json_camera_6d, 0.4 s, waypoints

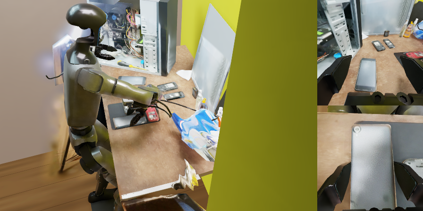R -130 62 1359, -58 72 37, -27 -60 75, 66. L -222 -257 1499, 97 21 14, -1 60 -80, 82. Camera 917, -1 -78 -63
{"right": {"position": [-0.130, 0.062, 1.359], "rotation": [-0.768, -0.338, -0.544, -0.268, -0.601, 0.753], "gripper": 0.066}, "left": {"position": [-0.222, -0.257, 1.499], "rotation": [0.248, -0.776, -0.580, -0.014, 0.596, -0.803], "gripper": 0.082}}

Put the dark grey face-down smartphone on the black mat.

{"right": {"position": [-0.131, 0.064, 1.361], "rotation": [-0.767, -0.343, -0.543, -0.264, -0.602, 0.753], "gripper": 0.055}, "left": {"position": [-0.222, -0.257, 1.499], "rotation": [0.247, -0.776, -0.581, -0.014, 0.596, -0.803], "gripper": 0.082}}
